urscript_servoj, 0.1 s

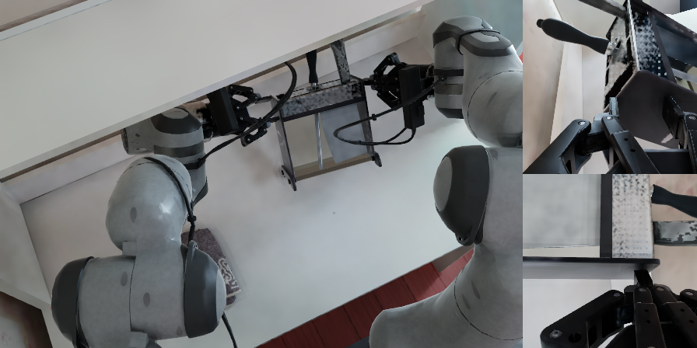R joints -31 12 -3 -129 79 129 -9, 563 -456 194, 66 47 -59, 70 -11 70, 0. L joints -25 38 -1 -97 -90 123 -32, 598 -228 184, -2 -93 -37, -96 12 -26, 45. Camera 53 59 1256, 35 -17 -92, -44 -90 0
servoj([-0.5436, 0.2132, -0.0584, -2.2480, 1.3757, 2.2462, -0.1587]) # right
rq_move(255) # right
servoj([-0.4288, 0.6697, -0.0194, -1.6860, -1.5732, 2.1392, -0.5602]) # left
rq_move(123) # left

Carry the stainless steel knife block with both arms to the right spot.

servoj([-0.5351, 0.2130, -0.0481, -2.2597, 1.3718, 2.2355, -0.1611]) # right
servoj([-0.4358, 0.6814, -0.0275, -1.6774, -1.5815, 2.1396, -0.5552]) # left
